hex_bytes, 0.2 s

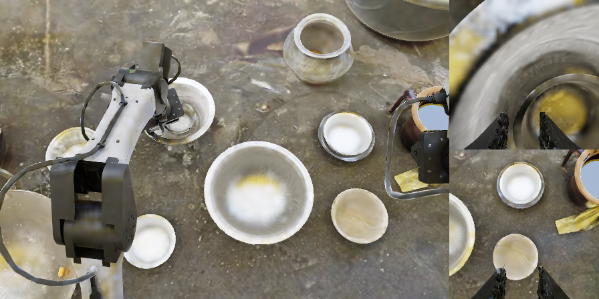R 297 518 234, -3 87 49, 100 1 4, 26. L -143 785 438, -2 96 28, 93 -9 36, 25. Camera 825, 0 91 42, 100 0 0

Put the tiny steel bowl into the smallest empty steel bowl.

7F07FE7EC7FC80E801B918018068278087F0801BC1
